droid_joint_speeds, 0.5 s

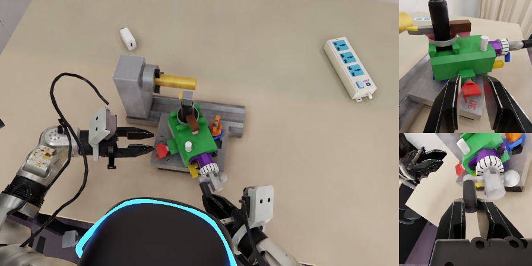R joints -13 -63 41 -46 90 7 -15, 216 -9 116, 54 78 -32, 48 -60 -64, 15. L joints -22 53 -9 6 -45 7 -64, 292 139 121, 38 -90 -21, -92 -40 3, 26. Camera 46 -38 710, 44 13 -89, 28 -96 0

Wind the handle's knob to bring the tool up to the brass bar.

[0.04, -0.09, -0.21, 0.24, 0.13, 0.10, 0.32, 1.00, 0.00, 0.00, 0.00, 0.00, 0.00, 0.00, 0.00, 0.68]
